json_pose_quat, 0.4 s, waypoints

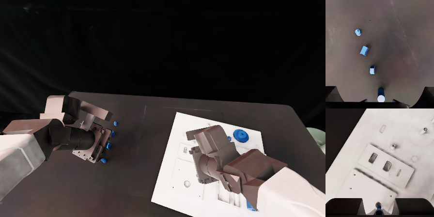R 318 -80 53, 40 11 -91, 27 -96 0, 9. L 363 272 79, 40 -16 -90, -38 -93 0, 44. Camera 192 55 550, 63 0 -78, 4 -100 2
{"right": {"position": [0.318, -0.080, 0.053], "rotation": [0.026, -0.968, -0.133, -0.209], "gripper": 0.009}, "left": {"position": [0.363, 0.272, 0.079], "rotation": [0.043, 0.957, -0.187, 0.216], "gripper": 0.044}}

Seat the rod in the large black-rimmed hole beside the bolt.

{"right": {"position": [0.318, -0.079, 0.056], "rotation": [0.028, -0.967, -0.133, -0.214], "gripper": 0.000}, "left": {"position": [0.361, 0.271, 0.064], "rotation": [0.041, 0.958, -0.187, 0.212]}}
